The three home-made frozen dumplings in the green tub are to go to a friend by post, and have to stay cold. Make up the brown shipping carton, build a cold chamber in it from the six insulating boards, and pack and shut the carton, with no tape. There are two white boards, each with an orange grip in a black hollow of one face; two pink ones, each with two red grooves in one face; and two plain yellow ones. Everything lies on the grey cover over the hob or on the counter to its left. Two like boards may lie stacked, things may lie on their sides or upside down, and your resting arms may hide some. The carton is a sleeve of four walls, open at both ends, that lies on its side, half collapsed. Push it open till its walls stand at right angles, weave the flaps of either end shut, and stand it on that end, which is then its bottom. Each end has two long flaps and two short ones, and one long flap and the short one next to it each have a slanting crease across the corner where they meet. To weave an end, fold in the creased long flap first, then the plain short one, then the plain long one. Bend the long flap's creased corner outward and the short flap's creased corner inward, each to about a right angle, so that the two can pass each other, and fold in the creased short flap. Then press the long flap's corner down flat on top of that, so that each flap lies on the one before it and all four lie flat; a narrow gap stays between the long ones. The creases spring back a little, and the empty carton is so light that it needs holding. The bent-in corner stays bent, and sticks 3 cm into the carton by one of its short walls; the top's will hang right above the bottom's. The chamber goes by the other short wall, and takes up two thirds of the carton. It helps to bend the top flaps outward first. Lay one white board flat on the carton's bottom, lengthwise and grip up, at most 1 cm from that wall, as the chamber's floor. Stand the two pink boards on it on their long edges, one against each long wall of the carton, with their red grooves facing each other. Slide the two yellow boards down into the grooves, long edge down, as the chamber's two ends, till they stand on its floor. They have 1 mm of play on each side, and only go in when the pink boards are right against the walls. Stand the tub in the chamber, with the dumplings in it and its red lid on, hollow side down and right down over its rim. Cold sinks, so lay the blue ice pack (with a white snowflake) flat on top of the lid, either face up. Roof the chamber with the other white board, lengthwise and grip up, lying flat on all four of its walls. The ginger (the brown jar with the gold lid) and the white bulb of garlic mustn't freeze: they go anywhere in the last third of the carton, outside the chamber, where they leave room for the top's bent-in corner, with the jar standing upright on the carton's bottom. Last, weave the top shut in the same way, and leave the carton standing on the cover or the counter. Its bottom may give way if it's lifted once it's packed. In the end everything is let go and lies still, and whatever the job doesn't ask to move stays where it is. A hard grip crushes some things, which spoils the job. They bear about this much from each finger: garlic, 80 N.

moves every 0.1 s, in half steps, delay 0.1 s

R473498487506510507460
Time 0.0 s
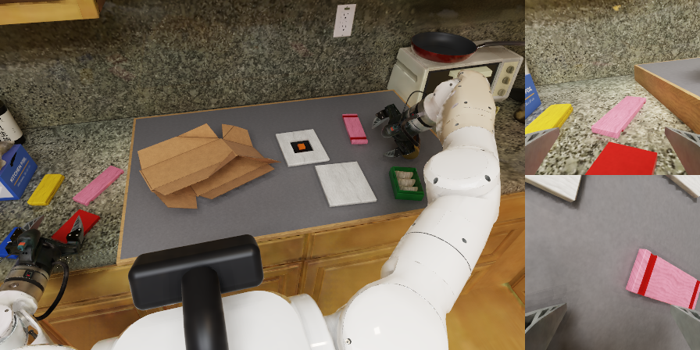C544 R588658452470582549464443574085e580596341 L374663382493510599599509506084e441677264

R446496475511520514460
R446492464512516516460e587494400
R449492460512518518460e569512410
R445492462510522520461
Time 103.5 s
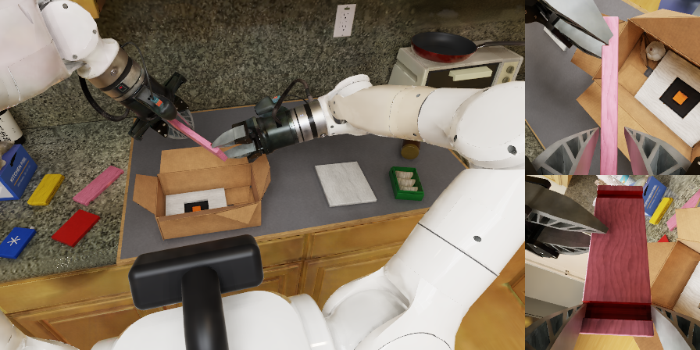C544 R475612383405529489521585548052e572559326 L460607394542586529442551436016e416543293

L500500500500500500489
L500500500500500500489
L500500500500500500489
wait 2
R500500498500500500521
R500500498500500500521
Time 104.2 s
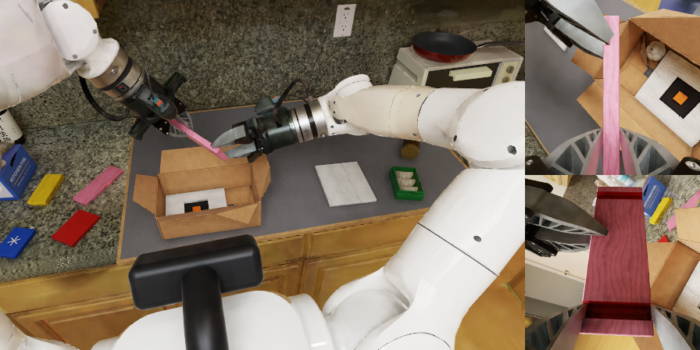C544 R475612383405529489521585548053e572559326 L460607394542586529442551436012e417543294

R527494504500502498518
R557488511
R573482517502504498500
R546486515
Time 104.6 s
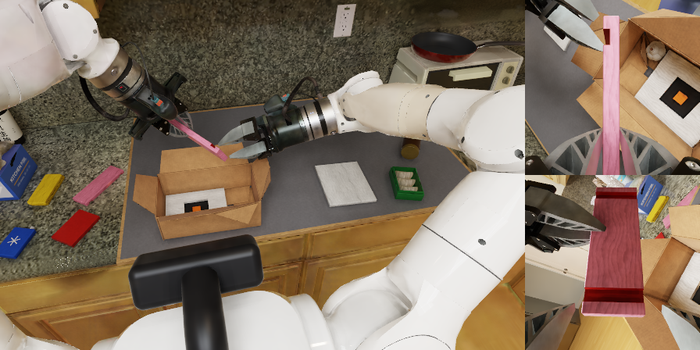C544 R482612384405531489522585547072e574559324 L460607394542586529442551436012e417543294

R539504522504508491500
R550524533506510480500
R553524538506512478500e483478489
R551524538506512478500e476472491 L498506492494490501490
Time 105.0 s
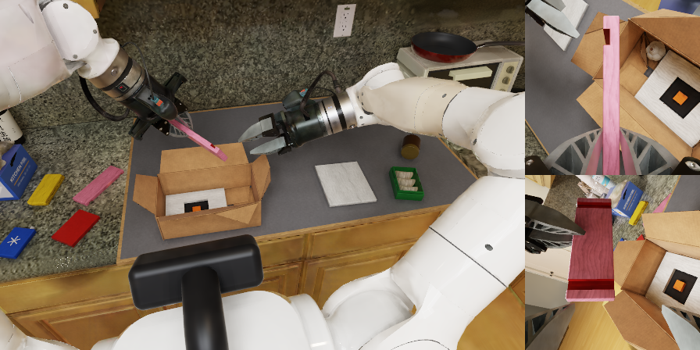C544 R492614389408538495532582548072e576559322 L460607394542586529442551436012e417543294

R550528536507512474500 L497512486488480500490
R544526534507510476500 L499510486488482500490
R546528535507512476500 L497510486488482500490
R553532538507514474500 L495514487486478501490
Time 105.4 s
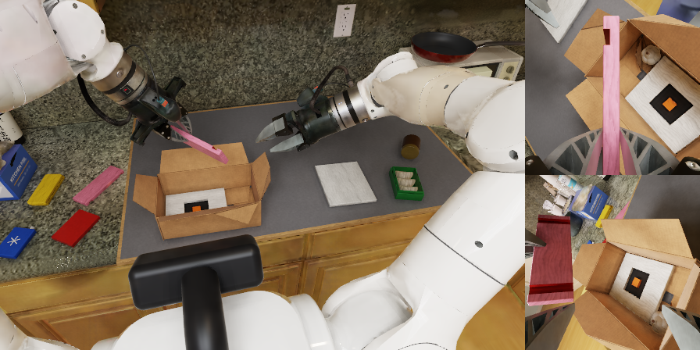C544 R501619396415552504548574548072e572555321 L459609392539588528451545426012e418542293

R548526533506512478500e471480500 L497512486488480500490
R546524535506510478500e466478503 L497512486488480500490
R549530539505512474500 L497512484485478499490e500500502
R546530535505512476500 L497512486486482501490e499502504
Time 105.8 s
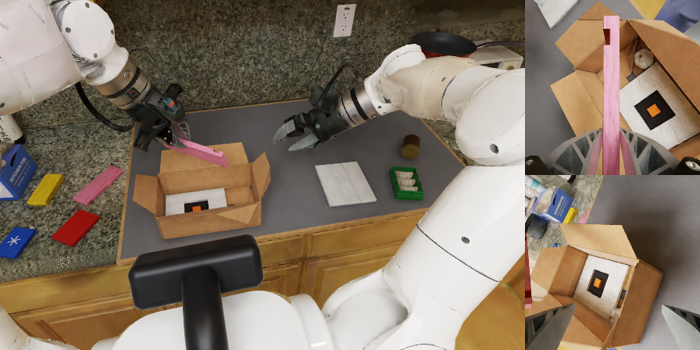C544 R511625403425565514563563546072e568552320 L458612389534591525464537415012e420542292

R548530533505512476500 L501510485487482499490
R551532538505512474500 L500512488485478499490
R546528533505510476500 L499512486488480500490
R548530533505510476500 L498512488488480500490
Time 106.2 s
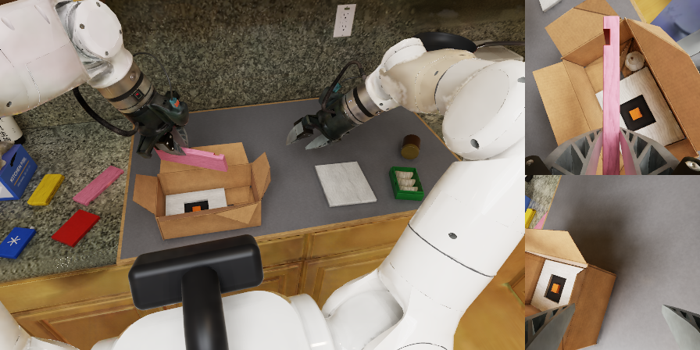C544 R521631410438576522576550542072e563550321 L458615386531593520477528407012e421542293

R553532538505512476500e464490514 L497512486485478499490
R548530533504512479500e462492514 L497512486488482500490
R548530533505512474500 L498512488488480500490
R551530538507512474500 L497514484484478499490
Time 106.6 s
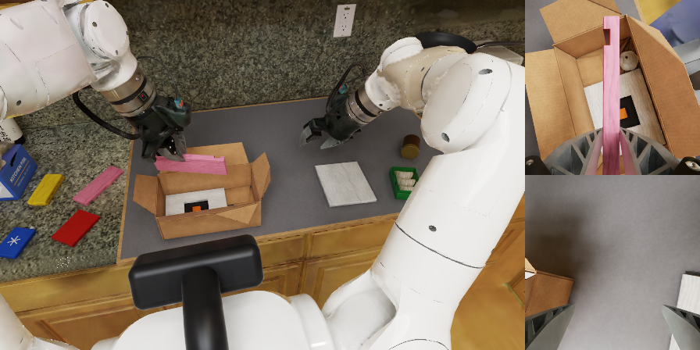C544 R531637417453583530586536537072e558549324 L457617384528595516492519402012e424541294

R547530531503510477500 L497512486486480501490
R547530531503512477500 L496512491488480500490
R550530535505512476500 L498512488488480500490e495504507
R545528531504510479500 L498512488488482500490e491506508
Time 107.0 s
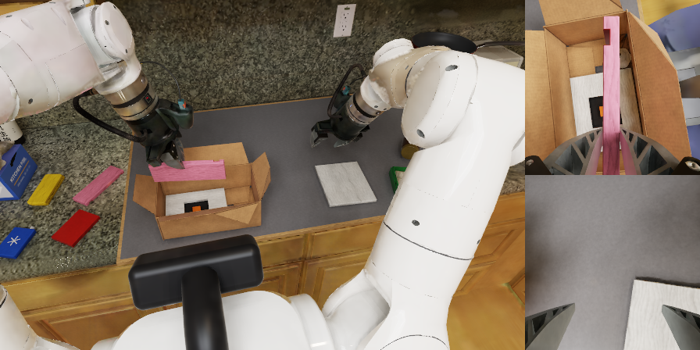C544 R541642425469588536593520530072e553549326 L456620381526596511507509401012e426541295

R528518519501506487500 L503506493493490497490
R522514516502506489500 L502514498496494499490
R526514517503506487500 L502522498496494499490
R526514515501506487500 L501526496496494499490
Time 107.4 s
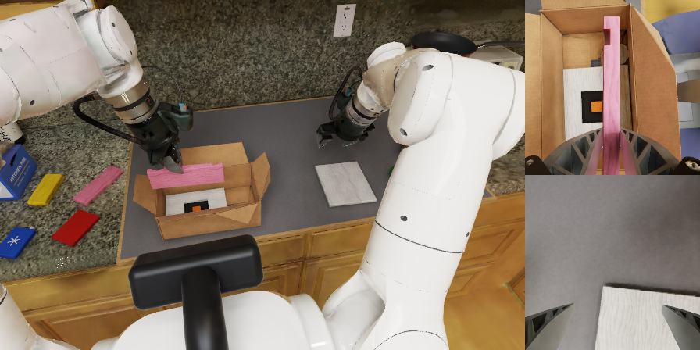C544 R547646429480590540596510525072e550550329 L456623379525596508515504401012e425542296

R521512512500504492500 L501522496
R517510511501504494500 L501516496498496498490
R516508509503504493500 L499514496
R514506507503502493500 L500514498498498500490
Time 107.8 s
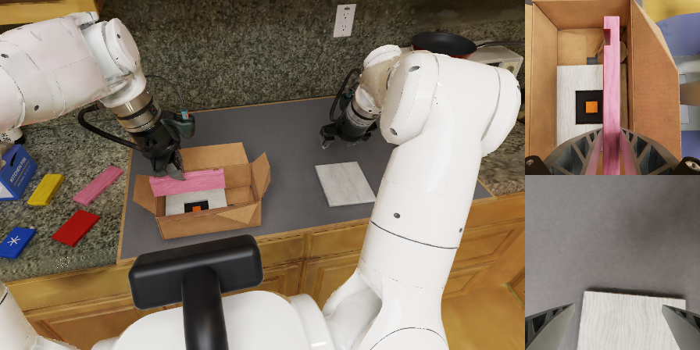C544 R550648431486590541597505523072e549551331 L456627379525597507518502402012e425542297

R513508505501502494500 L500512498496496501490
R513510505499504494500 L500512498
R511508506499504494500 L500510498
R507504503 L502506500
